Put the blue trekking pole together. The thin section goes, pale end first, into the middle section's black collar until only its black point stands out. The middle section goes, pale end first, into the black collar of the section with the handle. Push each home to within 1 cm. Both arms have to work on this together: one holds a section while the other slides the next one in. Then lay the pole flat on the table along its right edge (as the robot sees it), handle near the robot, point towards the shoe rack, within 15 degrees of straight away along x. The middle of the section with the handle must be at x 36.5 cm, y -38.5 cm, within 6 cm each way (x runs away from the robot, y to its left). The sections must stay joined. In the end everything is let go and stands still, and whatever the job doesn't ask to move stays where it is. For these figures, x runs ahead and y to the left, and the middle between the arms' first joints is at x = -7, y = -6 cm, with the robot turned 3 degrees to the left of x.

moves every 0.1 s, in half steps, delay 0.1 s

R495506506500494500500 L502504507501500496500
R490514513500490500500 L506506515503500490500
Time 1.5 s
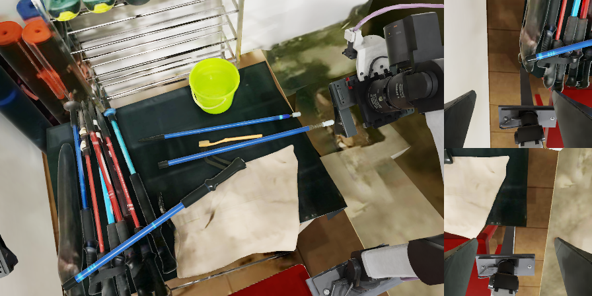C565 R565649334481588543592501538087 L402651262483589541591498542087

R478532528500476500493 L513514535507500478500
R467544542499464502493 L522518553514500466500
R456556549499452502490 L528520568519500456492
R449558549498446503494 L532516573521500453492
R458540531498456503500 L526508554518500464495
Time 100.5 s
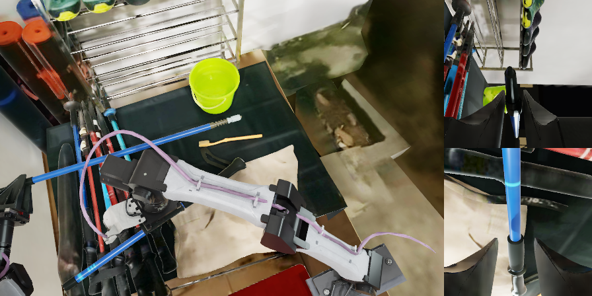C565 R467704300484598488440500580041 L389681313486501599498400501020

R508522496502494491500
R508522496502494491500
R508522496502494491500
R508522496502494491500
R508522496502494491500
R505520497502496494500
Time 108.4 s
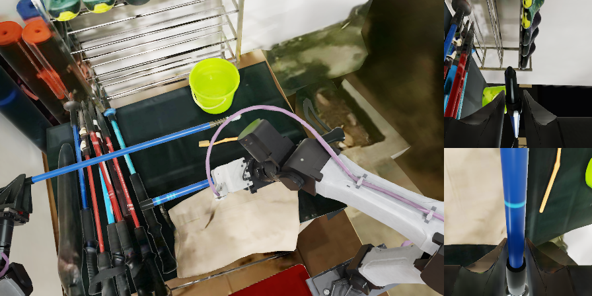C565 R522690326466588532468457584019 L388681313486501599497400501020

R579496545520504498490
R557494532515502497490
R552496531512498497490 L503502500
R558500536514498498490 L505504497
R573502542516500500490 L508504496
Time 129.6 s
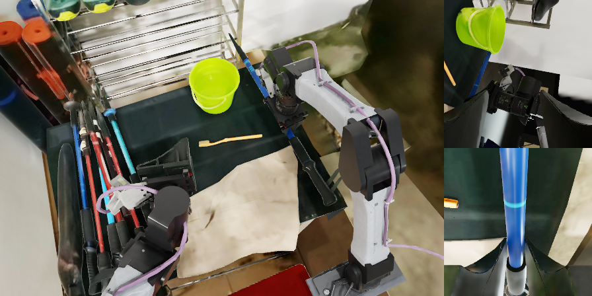C565 R545714362502599514591493542019 L481665324483523596493403522058

R532538498499520482490 L472536483490496503500
R532542498499520482490 L472536483490496503500
R534544496498520480490 L476530486492496504500
R535538494498518480490 L479524488493498502500
R534530496499518482490 L479524488493498502500
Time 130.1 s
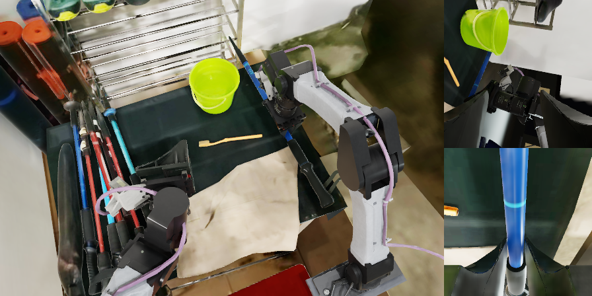C565 R544717362501599513591493541019 L480666323483524596494403523058

R534526496499518482490 L479524488493498502500
R534524499501518483490 L480524487493498502500
R534522499501518483490 L480524487493498502500
R535522497499518482490 L485518490
R535520497500518480490 L488514493
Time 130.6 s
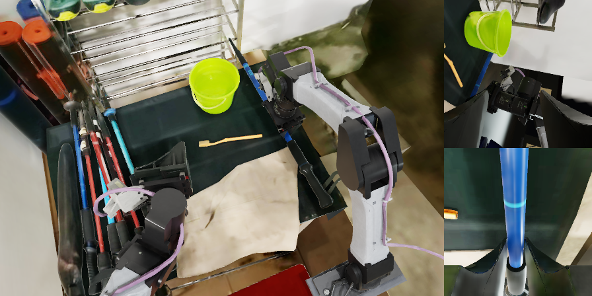C565 R544718362501599513591494541019 L479668323483525595494403524058

R535520497500518480490 L488514493
R535520497500518480490 L488514493
R535520497499518482490 L488514493
R535520497499518482490 L488514493
R534518499501516483490 L489510494
R534516499501516483490 L495506496
R534516499501516483490 L497502498
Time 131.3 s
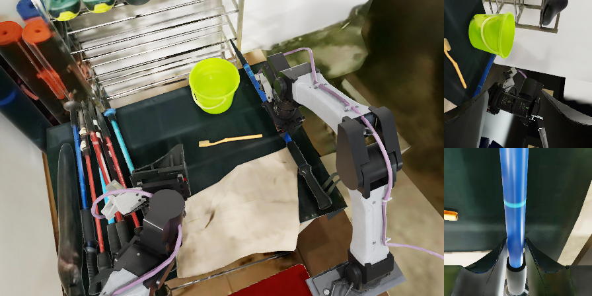C565 R544719361501599513592494540019 L477669322482526595494404526058

R533514500501514483490
R533514500501514483490
R534514502501514483490
R534514502501514483490 L498504499
R533514500501514483490
R534514502501514483490
R534514502501514483490
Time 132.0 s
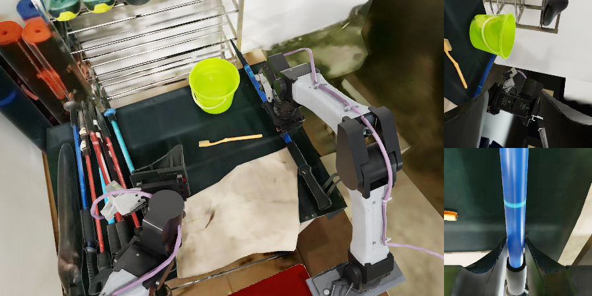C565 R544719361501599512592494540019 L477669322482527595494404526058

R534514502501514483490
R533512500501514483490
R533512500501514483490
R532510502502512484490
R532508502502512484490
R532508502502510484490
R529508502502510484490
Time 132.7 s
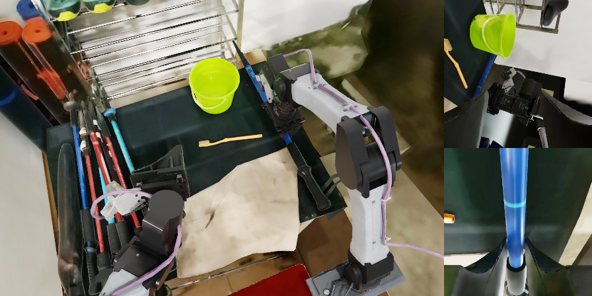C565 R544720361503599512592493538019 L477669322482527595494404526058

R529508502502510484490
R529508502501510486490
R529508502501510486490
R529508502501508486490
R529506502503508487490
R529506502503510487490
R529506502501510486490
R528506504503508487490
R528506504503508487490
R528506504503508487490
R528506504503510487490
R528506504503510487490
R528506504503508487490
R528506504503508487490
R528506504503510487490
R528506504503508487490
R528506504503508487490
R528506504503508487490
R528506504503510487490
R528506504503510487490
R524506501503508487490
R523504503501506488490
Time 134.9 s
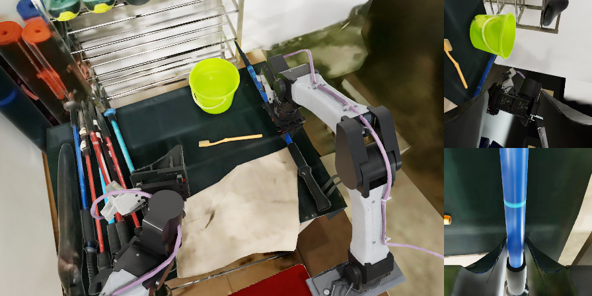C565 R545720361504599512593492537019 L477669322482527595494404526058

R523504503501506488490
R522504502501506488490
R520504503501506488490
R520504503501506488523
R523504503501506488523
R523504503503506490520
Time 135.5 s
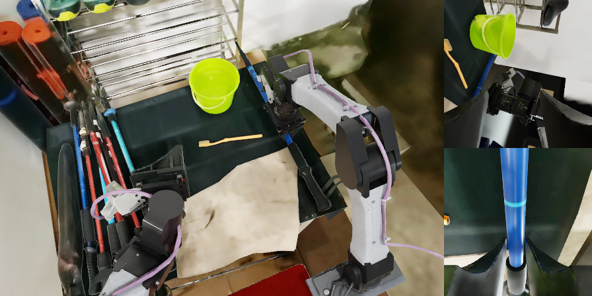C565 R545720361505599512593491537031 L477669322482527595494404526058

R520504503502506491500
R520504500500506490500
R519504502502506491500
R519504502502506491500
R518484504502506491500
R516462505502506491500
R513420510506506492500
R508384522514506496500
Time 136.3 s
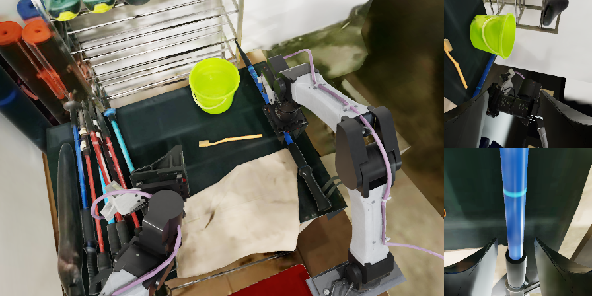C565 R546718359507599509592491537041 L477669322482527595494404526058

R516366512525506504510
R526356500535504510510
R535348482540502514513
R543358465536502513507
R542394469527502511508
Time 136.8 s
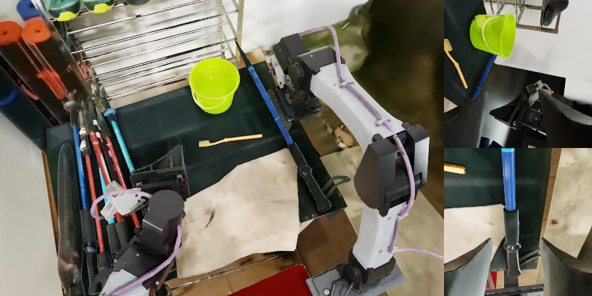C565 R548693357500597523593491536055 L477669322482527595494404526058

R536426477519502508500
R525464487510502503500
R521486493
R517496498
R516498500
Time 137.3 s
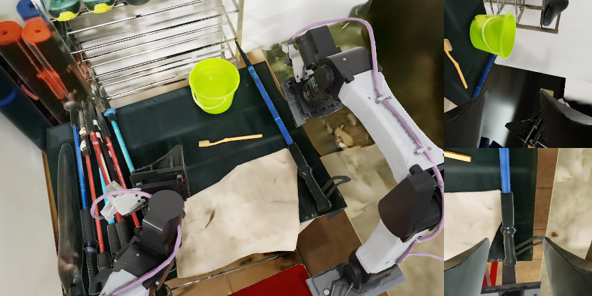C565 R551681354494594533593493536061 L477669322482527595494404526058

R517496501502504497500
R517496501502504497500
R517496501502504497500
R517496501502506497500
R517496501502506497500
R514494501504504498500
R513494500504504498500
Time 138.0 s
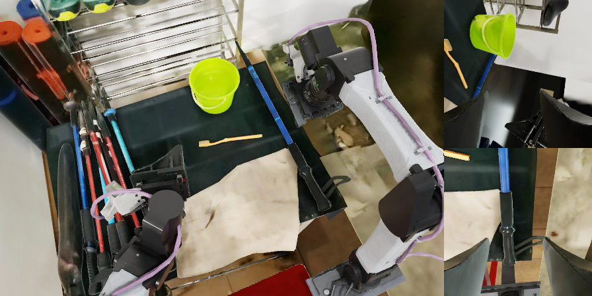C565 R552681354494594533593493536061 L477669321482527595494404526058

R513494500504504498500
R512492501504504498500
R512490501504504498500
R512490501504504498500
R510490503504504498500
R512490501504504498500
R510490503504504498500
R510490503504504498500
R510490503504504498500
R510490503504504498500
R510490503504504498500
R509490502504504498500
R507492501
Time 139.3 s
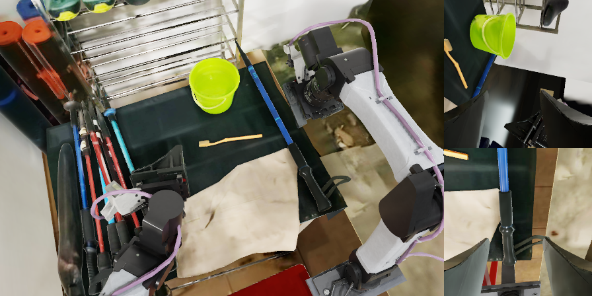C565 R552681353495594533593493536061 L477669321482527595494404526058

R504494501
R504496501
R504498501
R504498501
R504498501
R504498501
R504498501
R504498501
R504498501
hold
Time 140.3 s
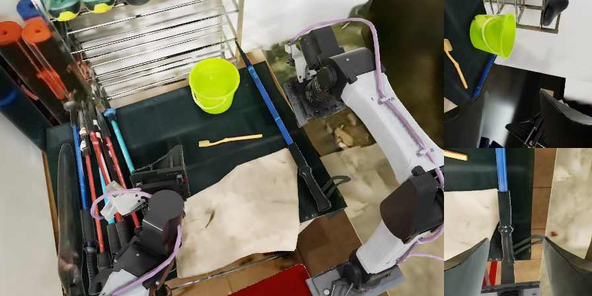C565 R553680353495594534593492535061 L477669321482527595494404526058

hold
hold
hold
hold
hold
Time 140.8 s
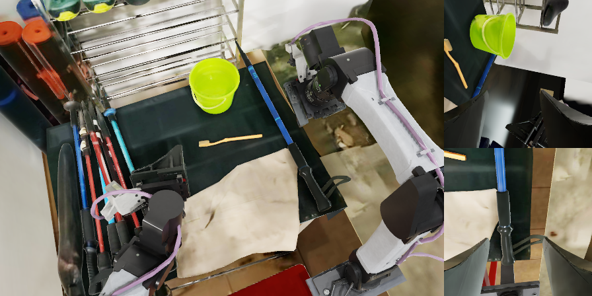C565 R553680353495594534593492535061 L477669321482527595494404526058

done
